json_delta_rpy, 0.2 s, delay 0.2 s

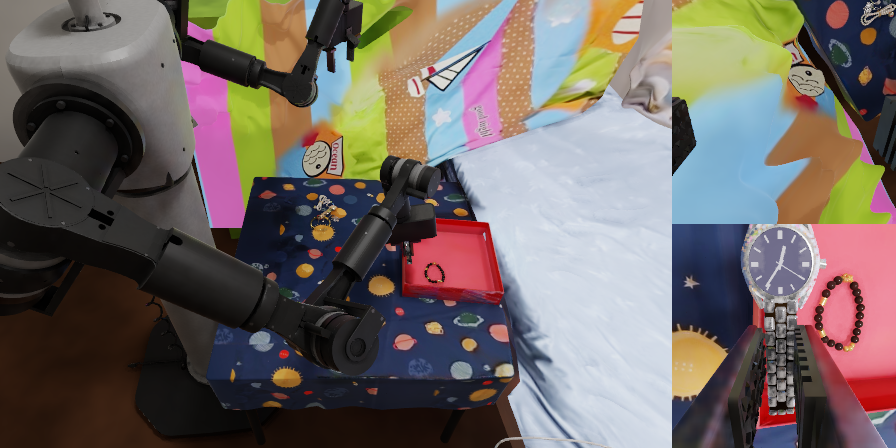R 570 -94 99, 26 11 -96, 96 -15 24, 12. L 457 395 359, 0 2 -100, -69 -72 -2, 80. Camera 323 -766 866, 7 71 -70, 99 -10 0

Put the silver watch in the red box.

{"right": {"position": {"x": 37.2, "y": -6.3, "z": -14.7}, "grip": 0.00}}
